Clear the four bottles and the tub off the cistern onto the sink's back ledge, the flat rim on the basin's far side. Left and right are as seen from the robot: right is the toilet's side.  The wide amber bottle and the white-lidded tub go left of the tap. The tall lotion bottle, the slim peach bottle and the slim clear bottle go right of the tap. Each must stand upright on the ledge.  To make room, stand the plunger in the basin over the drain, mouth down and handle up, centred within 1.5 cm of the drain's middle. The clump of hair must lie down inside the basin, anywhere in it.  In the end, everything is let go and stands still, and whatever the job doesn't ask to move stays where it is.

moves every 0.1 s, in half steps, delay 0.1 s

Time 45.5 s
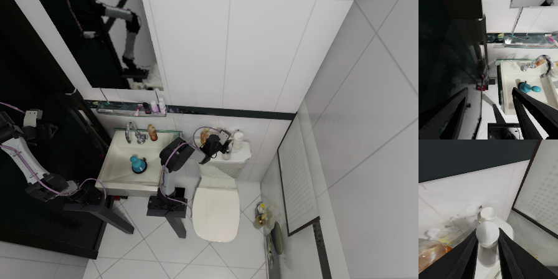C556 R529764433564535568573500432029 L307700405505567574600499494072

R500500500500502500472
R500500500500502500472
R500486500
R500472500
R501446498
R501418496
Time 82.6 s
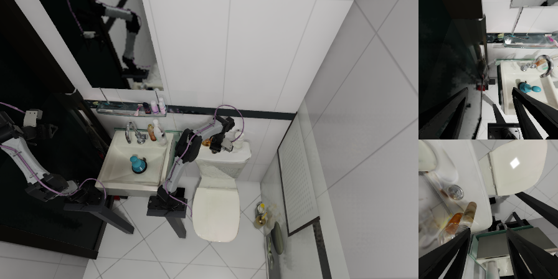C556 R509777423491600499473497404057 L307700405505567574600499494072

R515478496500452448500
R517478502504452447505
R519478507506454446505
R520478513508454446500
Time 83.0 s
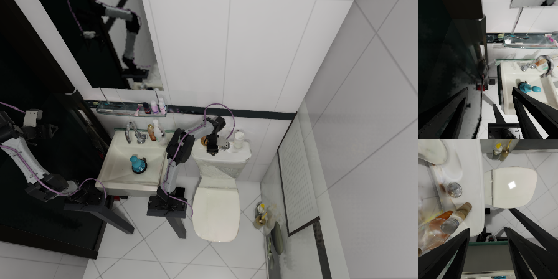C556 R506777420511599497496497400061 L307700405505567574600499494072

R521478517512454445500
R520480519514454446500
R519478524517454448500
R521474532521454447500
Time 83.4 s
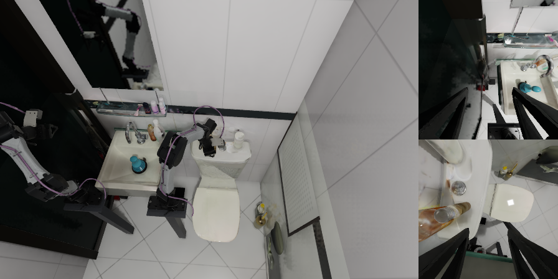C556 R504778418530595503519497402062 L307700405505567574600499494072

R520472536524454446500
R518472536527456447500
R517468541529456448500
R519466545533456447500
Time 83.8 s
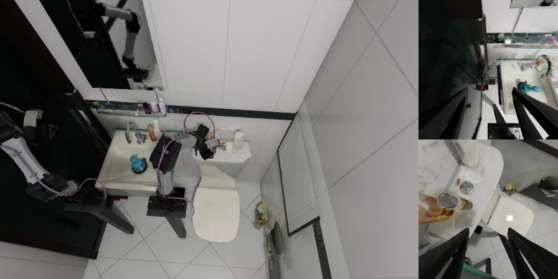C556 R501780417544588517540498408062 L307700405505567574600499494072

R517464547536454449500
R514460550540454450500
R511454555542454451500
R510450558545454454500
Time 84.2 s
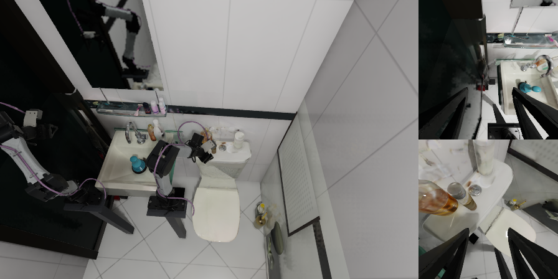C556 R500783417553577535558497419062 L307700405505567574600499494072

R510446558548454458500
R509442556548458462500
R508446550546462464500
R504454545540466470500
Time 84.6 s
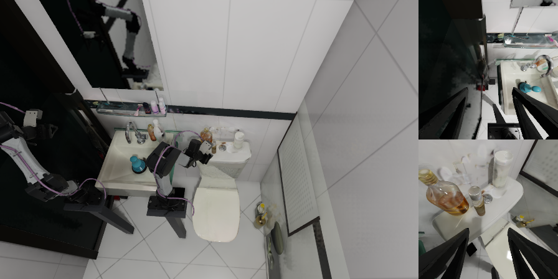C556 R499782421554563557573499432062 L307700405505567574600499494072

R502460537534470474500
R503458532531476477500
R504458528528480480500
R503462524520486484500
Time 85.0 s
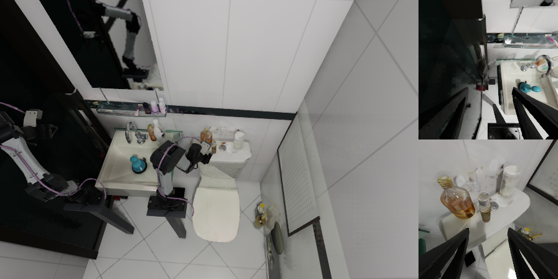C556 R498782423550552569581500441062 L307700405505567574600499494072

R505466519517490487500
R504472515514494490500
R505478511510496491500
R505482509509496493500
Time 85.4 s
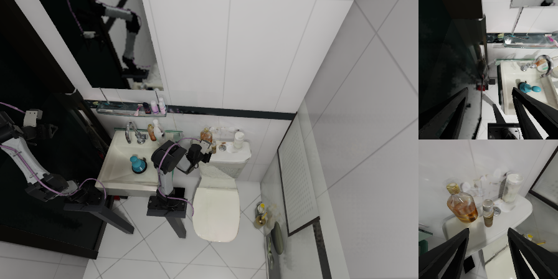C556 R498779425549547573583500444062 L307700405505567574600499494072

R504486505507498494500
R503490503507498496500
R503494503
R502496501
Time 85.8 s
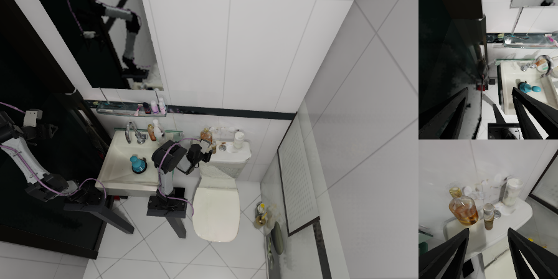C556 R498778426549544575584500445062 L307700405505567574600499494072

hold
hold
hold
hold
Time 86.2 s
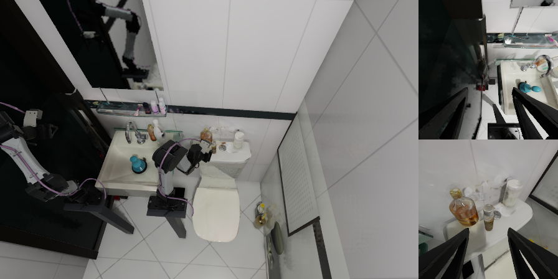C556 R499777426549543576584500446062 L307700405505567574600499494072

R514508521
R526516541
R526514541
R529508544
R525502539
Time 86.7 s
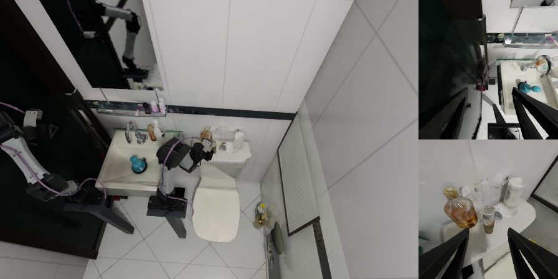C556 R501780430549544575584500446062 L307700405505567574600499494072

R526504543
R519506530
R515508525
R512508522
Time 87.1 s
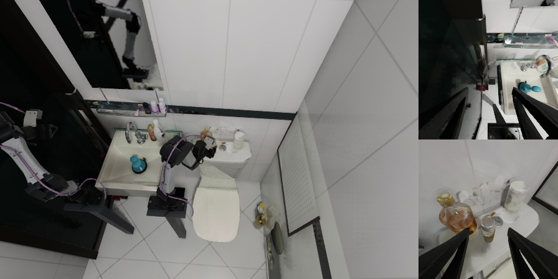C556 R505781435549543576584500446062 L307700405505567574600499494072

R515506523
R514506521
R511506518
R509508518
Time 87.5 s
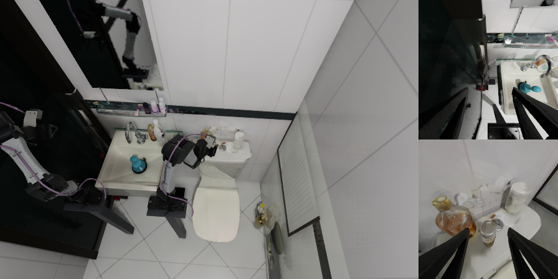C556 R506781438549542576584500446062 L307700405505567574600499494072

R511510518
R511512516
R507512511
R502510506
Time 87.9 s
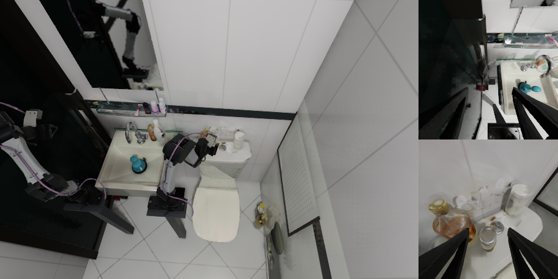C556 R508782440549541577584500446062 L307700405505567574600499494072

R502508506
R502508506
R503506503
R502506501
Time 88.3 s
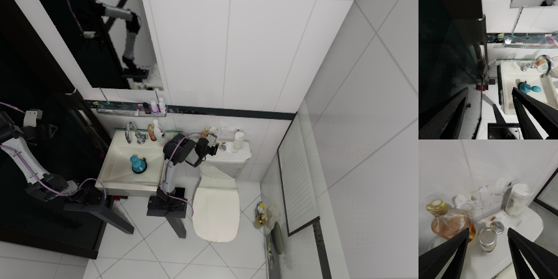C556 R508782440549542576584500446062 L307700405505567574600499494072

R500504500
hold
hold
hold
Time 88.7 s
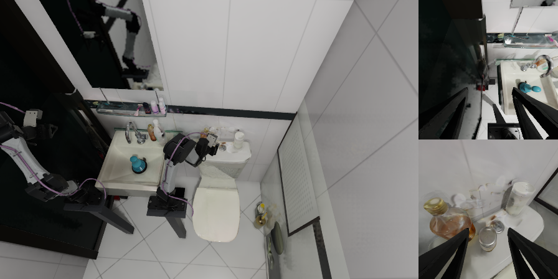C556 R508783440549543576584500446062 L307700405505567574600499494072

hold
R502498499499502498460
R500500500499500498460
R502500499500502500460
R502500499500502500475
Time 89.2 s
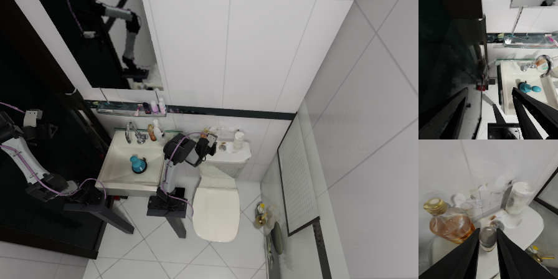C556 R508783440549543576584500446025 L307700405505567574600499494072

R502500499500500500476
R502500499500500500476
R502500499500500500476
R500486500
R500472500
R500444500
R499418498
